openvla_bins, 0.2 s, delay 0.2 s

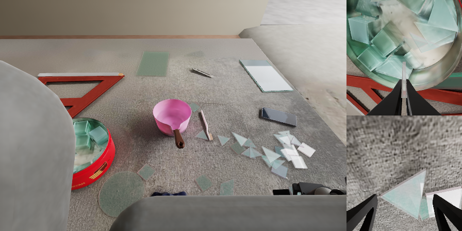R 391 290 525, 6 65 76, 13 -76 64, 68. L -404 73 521, 8 43 90, -53 78 -33, 4. Base. Camera 603, 0 -70 -72

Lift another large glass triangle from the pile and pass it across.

129 133 128 130 127 130 192 128 128 128 128 128 128 0 128 128 128
